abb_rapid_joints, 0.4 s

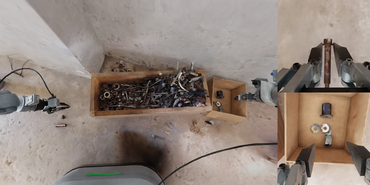R joints 2 7 -73 66 84 -41 -13, 351 -695 221, 15 -11 -98, -11 -99 9, 51. L joints -12 -47 121 -69 -57 -14 18, 383 288 57, 8 -41 -91, -98 -18 0, 17. Camera 227 -158 868, 27 -1 -96, -5 -100 0
T_ROB_R: MoveAbsJ [2.1,7.0,-72.8,66.0,83.7,-41.5,-13.0], vmax, fine, tool0;
T_ROB_R: g_MoveTo 51.2;
T_ROB_L: MoveAbsJ [-12.0,-47.3,120.9,-69.3,-57.5,-14.5,17.9], vmax, fine, tool0;
T_ROB_L: g_MoveTo 17.0;

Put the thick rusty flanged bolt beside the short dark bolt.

T_ROB_R: g_MoveTo 51.5;
T_ROB_L: MoveAbsJ [-4.5,-49.2,115.9,-61.7,-56.7,-15.6,18.8], vmax, fine, tool0;
T_ROB_L: g_MoveTo 0.0;
